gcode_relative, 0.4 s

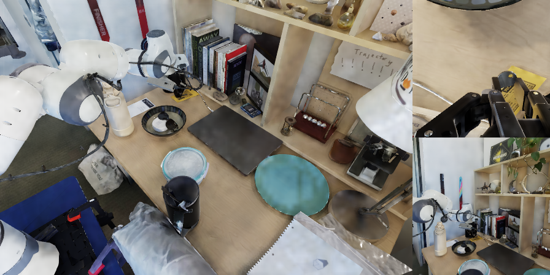R 771 357 70, 25 9 -97, -37 93 -1, 23. Camera 273 -454 744, 44 53 -72, 77 -64 0

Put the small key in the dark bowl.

G91 G1 X0.6 Y-0.2 Z0.6 A0.0 B0.0 C0.0 S0.1
